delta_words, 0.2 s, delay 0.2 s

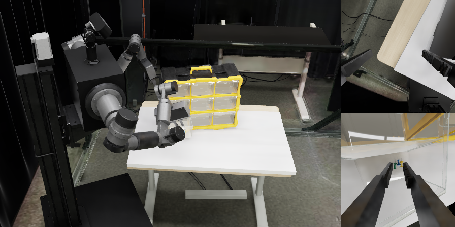R 57 1226 1657, 37 89 26, 93 -36 -8, 19. L -96 1147 1962, 27 95 12, 40 0 -92, 92. Camera 1286, 0 56 83, 100 0 0

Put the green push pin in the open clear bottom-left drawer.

R left 3 up 7 near 2 tipaway 0 open 1 L tipaway 0
